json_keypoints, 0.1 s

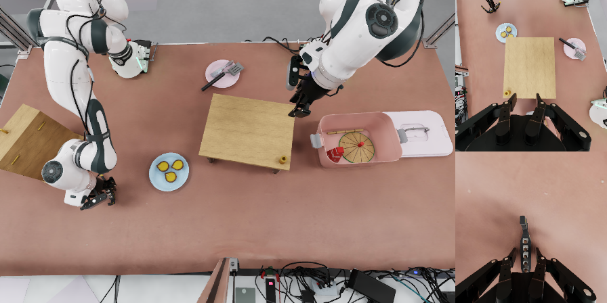R 680 -532 16, 0 0 -100, 52 -85 0, 48. L 475 236 382, -5 -24 -97, -98 18 0, 50. Camera 869 35 1046, -34 -2 -94, 0 100 -2
{"right": {"points": [680.7, -532.2, 136.3, 662.4, -503.0, 16.3, 698.1, -561.2, 16.2]}, "left": {"points": [480.7, 264.6, 498.4, 440.2, 242.3, 382.2, 509.4, 229.4, 381.9]}}

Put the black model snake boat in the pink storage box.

{"right": {"points": [680.3, -532.3, 136.5, 663.2, -504.8, 16.5, 696.7, -559.5, 16.4]}, "left": {"points": [480.7, 264.6, 498.4, 440.5, 242.3, 382.2, 509.1, 229.6, 381.9]}}
